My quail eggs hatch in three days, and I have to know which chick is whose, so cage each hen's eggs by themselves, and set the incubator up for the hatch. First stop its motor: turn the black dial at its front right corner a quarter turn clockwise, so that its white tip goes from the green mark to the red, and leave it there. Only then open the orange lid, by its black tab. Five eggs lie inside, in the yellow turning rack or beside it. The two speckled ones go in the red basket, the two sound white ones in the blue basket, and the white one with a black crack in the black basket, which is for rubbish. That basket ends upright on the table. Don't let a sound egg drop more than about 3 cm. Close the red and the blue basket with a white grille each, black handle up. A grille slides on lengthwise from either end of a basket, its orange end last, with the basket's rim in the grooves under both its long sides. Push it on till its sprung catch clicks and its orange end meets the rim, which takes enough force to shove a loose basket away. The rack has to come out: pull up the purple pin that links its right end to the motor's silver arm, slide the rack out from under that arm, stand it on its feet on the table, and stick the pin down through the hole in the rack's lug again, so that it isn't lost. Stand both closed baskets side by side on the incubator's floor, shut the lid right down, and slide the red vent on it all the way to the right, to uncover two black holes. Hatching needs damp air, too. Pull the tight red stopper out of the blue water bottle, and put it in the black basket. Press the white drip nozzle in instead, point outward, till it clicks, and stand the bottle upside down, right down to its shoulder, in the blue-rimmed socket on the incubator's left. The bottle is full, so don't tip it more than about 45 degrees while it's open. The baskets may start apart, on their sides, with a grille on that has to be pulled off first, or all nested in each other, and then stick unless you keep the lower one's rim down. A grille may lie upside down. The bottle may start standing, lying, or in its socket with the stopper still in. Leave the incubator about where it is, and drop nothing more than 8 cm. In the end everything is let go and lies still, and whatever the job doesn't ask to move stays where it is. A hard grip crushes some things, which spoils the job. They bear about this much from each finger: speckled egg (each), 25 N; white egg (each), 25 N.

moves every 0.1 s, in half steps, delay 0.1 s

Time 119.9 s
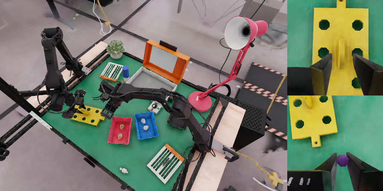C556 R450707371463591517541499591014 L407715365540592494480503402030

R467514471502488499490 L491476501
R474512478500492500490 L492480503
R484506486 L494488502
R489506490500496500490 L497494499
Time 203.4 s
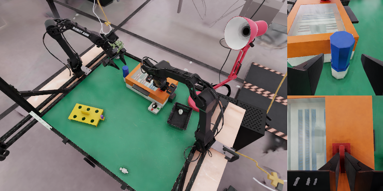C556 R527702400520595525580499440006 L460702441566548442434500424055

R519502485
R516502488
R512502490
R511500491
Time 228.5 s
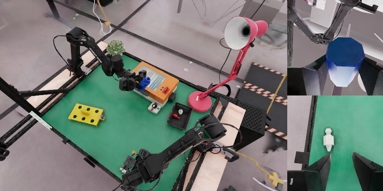C556 R484716291462590521548499588032 L501664379570484430570533563038

R490506488
R491502489
R493504493
R493502493
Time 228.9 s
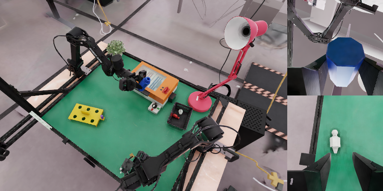C556 R482717288461590521547499588032 L501664379570484430570533563038

R492504491
R492502491
R494502494
hold
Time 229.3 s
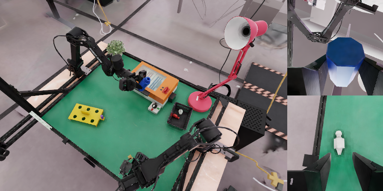C556 R481717287461590521547499588032 L501664379570484430570533563038

hold
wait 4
R492512503501498502500
R487524506
R485526507
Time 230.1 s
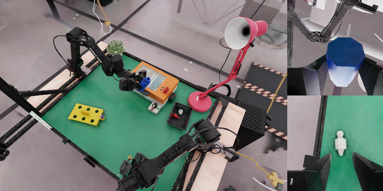C556 R479719287461589521547499588032 L501664379570484430570533563038

R487520506
R490516504
R492512503
R492508503
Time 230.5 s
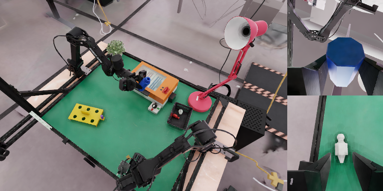C556 R477723288461589522547499588032 L501664379570484430570533563038

R494508502
R496510500
R494508502
R495508503500498500500
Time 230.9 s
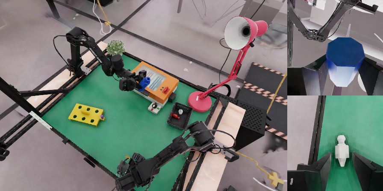C556 R476725288461589522547499588032 L501664379570484430570533563038

R496506500
R499504498500498500469
R500500500500500500469
R500500500500500500481
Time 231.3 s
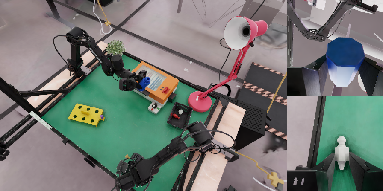C556 R476726289460589521546499589020 L501664379570484430570533563038

R500500500500500500482
R500502500500500500482
R500502500500500500482
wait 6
R503470505502498499490
R505440508502496496490
R503434508503496498490
R511444524511492491490
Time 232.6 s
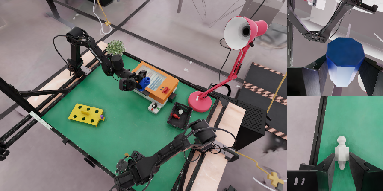C556 R476721289461590522545498589019 L501664379570484430570533563038

R516448540515486486490
R516450544516486485490
R518452543518486484490
R520450546517484482490
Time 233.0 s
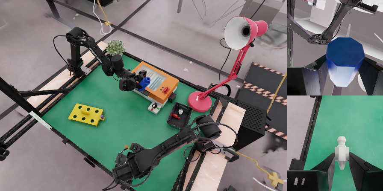C556 R478710296467591526537487592019 L501664379570484430570533563038

R516460540515486486490
R517460541516486485490
R519454545518484484490
R517458541516486485490
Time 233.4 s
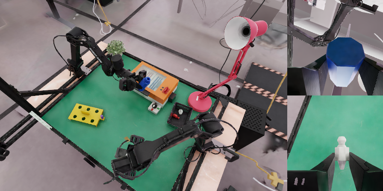C556 R481702303473591533526474593019 L501664379570484430570533563038

R518462543515484483490
R517454546518482484490
R517460541516486485490
R517460541516486485490
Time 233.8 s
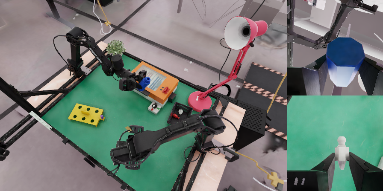C556 R485691314481589542509459591019 L501664379570484430570533563038

R520456546517484482490
R517462541516486485490
R516462540516486485490
R518456548518484484490
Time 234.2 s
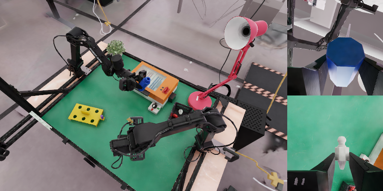C556 R488684322486586549495450586019 L501664379570484430570533563038

R517462541515486486490
R516462540516486485490
R520458546520482483490
R516464540516486485490
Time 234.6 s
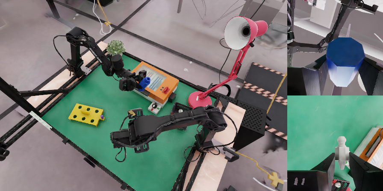C556 R490676330489581557480442579019 L501664379570484430570533563038

R519464540515486483490
R517456546518484484490
R516464540515486486490
R516464540516486485490
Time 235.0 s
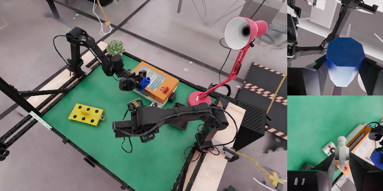C556 R493669338491576564466437570019 L501664379570484430570533563038

R520460546519484481490
R519466540516486485490
R516466540516486485490
R518460548519484481490
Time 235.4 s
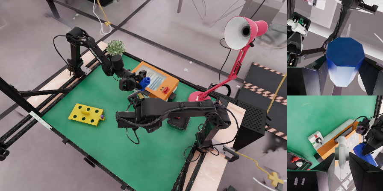C556 R497662347492569572451434557019 L501664379570484430570533563038

R516466540514486484490
R517464539515486486490
R520458546520484483490
R517466539516486485490
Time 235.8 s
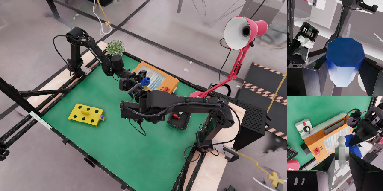C556 R499654355491562578438435544019 L501664379570484430570533563038

R517466539515486483490
R520460546519484481490
R516468540515486483490
R517468539516486485490
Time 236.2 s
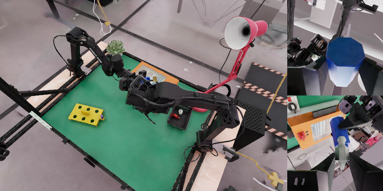C556 R503647364489553584426439529019 L501664379570484430570533563038

R520462546519484481490
R516468537515486486490
R513474532513488487490
R513478532513488487490
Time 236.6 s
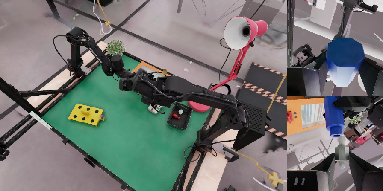C556 R505642371485546588418445515019 L501664379570484430570533563038

R515478535514488484490
R509484522511490491490
R504502514506494494490
R499514510
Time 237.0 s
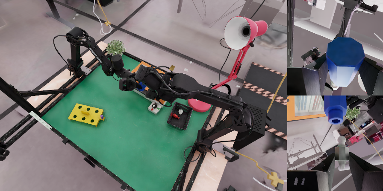C556 R507638377482540590413451504019 L501664379570484430570533563038

R497518507502498496490
R499512506
R499510503
R500508504502498499490
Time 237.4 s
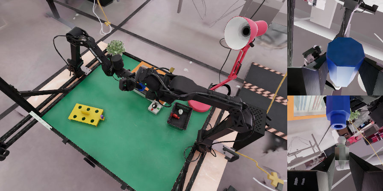C556 R507641378481539590412453502019 L501664379570484430570533563038

R499508503
R499508503
R499508503502498499490
R499504503
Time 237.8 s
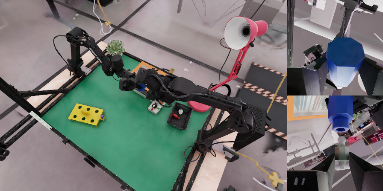C556 R507643379481539590411454501019 L501664379570484430570533563038

hold
hold
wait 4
R498506501
R494512502
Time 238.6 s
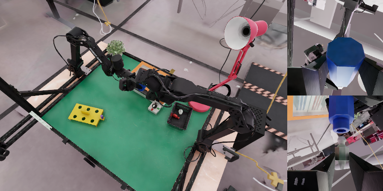C556 R507644379480538590411454500019 L501664379570484430570533563038

R491516501
R492514503
R493512500
R493512500
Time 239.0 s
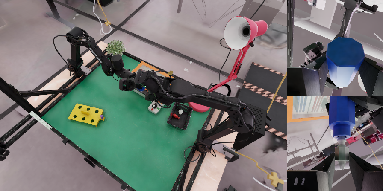C556 R505646380480538590411454500019 L501664379570484430570533563038

R493514500
R493514500
R494512502
R493512500
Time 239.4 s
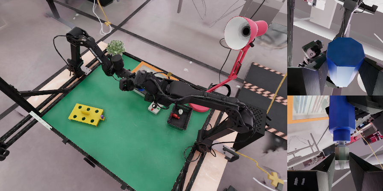C556 R505648380481538591411454500019 L501665379570484431570533563038

R493510500
R496508500
R497504499
R500498500
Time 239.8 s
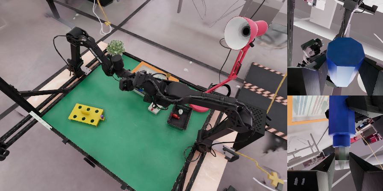C556 R504650380480538590411454500019 L501665379570484430570533563038

R503492501
R503492501
hold
hold
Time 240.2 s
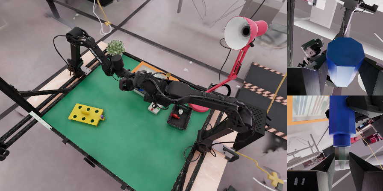C556 R504649380480539590411454500019 L501664379570484430570533563038

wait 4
R500500500500500500516
R502502499500500500516
R500500500500500500514
hold
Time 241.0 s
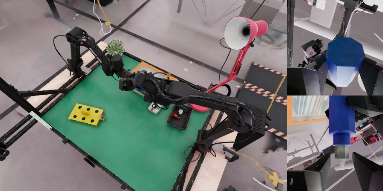C556 R504649380480538590411454500033 L501664379570484430570533563038

hold
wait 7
R504492481 L495500510489498512490
R510482463 L490498525477496524490
R513478456 L486498530472494530490
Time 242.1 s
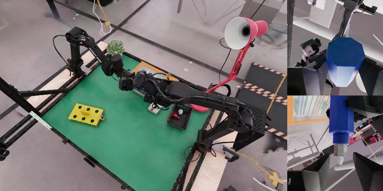C556 R504649379480539590411454500034 L500664380571484431569535563038

R512480459 L486496530473494532490
R506488475 L484496531473494532490
R502496492 L484496531472494530490
L486496530472494530490
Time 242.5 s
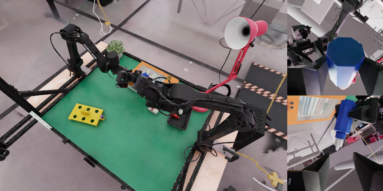C556 R506645371480538590411454500034 L497665387578488438554564555038

L487496532472494530490
L486498530472494530490
L484500531473494529490
L484498531473494529490
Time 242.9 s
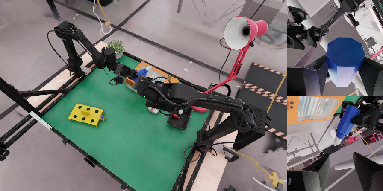C556 R506645371480538590411454500034 L494665393583493444536583543038

L486500530472494530490
L486502530472494530490
L486502530472494530490
L486504530473494532490
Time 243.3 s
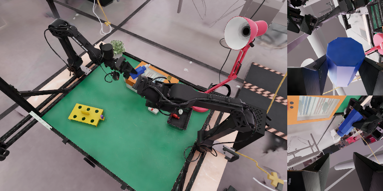C556 R506645371480538590411454500034 L491666399586501449515595527038

L486504530474494531490
L483506530473494529490
L483508530472494530490
L485508529472494530490
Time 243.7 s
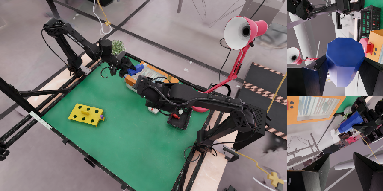C556 R506645371480538590411454500034 L488668405587509452496599511038

L485508529472494530490
L485510529473494529490
L485508529473494529490
L483508530472494530490
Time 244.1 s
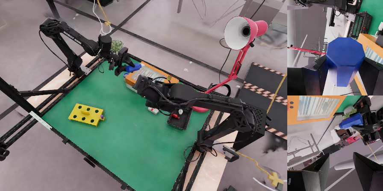C556 R506645371480538590411454500034 L485671410587518454475596491038

L485508529472494530490
L485510529472494530490
L485510529473496529490
L485510529473494529490
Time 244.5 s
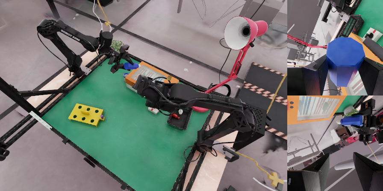C556 R506645371480538590411454500034 L481673416585527454457585471038

L485510529473494529490
L483512530472494530490
L483512530472494530490
L485512529472494530490
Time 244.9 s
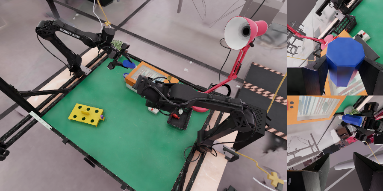C556 R506645371480538590411454500034 L477676421580535452443568454038

L485512529473494529490
L484514527473494529490
L485516529472494530490
L485518529472494530490
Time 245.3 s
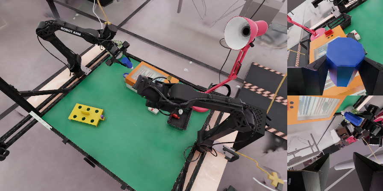C556 R506645371480538590411454500034 L473679427574543448433541438038

L485520529473494529490
L485526529473494529490
L487530527472494527490
L492520517482496516490
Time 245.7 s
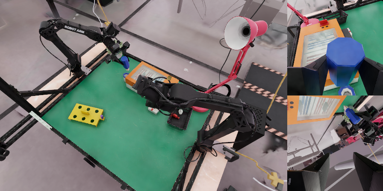C556 R506645371480538590411454500034 L469684432567547443430514429038

L495520508493500507490
L498524501498500504490
L499526503498500504490
L499520503497500502490
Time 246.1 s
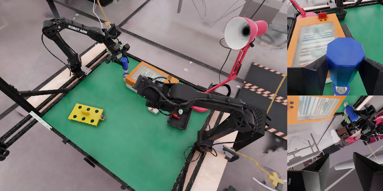C556 R506645371480538590411454500034 L468689434565547441431505428038

L498516501
L498512501
L499512503498500501490
L499510503
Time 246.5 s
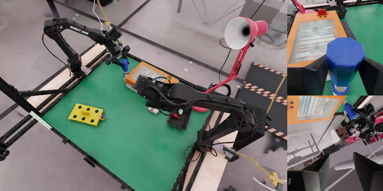C556 R506645371480538590411454500034 L468692434565547440431503428038

L498508501498500501490
L500510500
L500508500
hold
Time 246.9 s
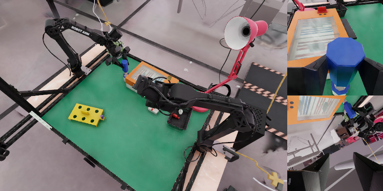C556 R506645371480538590411454500034 L467694434565547440431502427038

hold
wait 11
L501508502498500501490
L503518501
L501522502
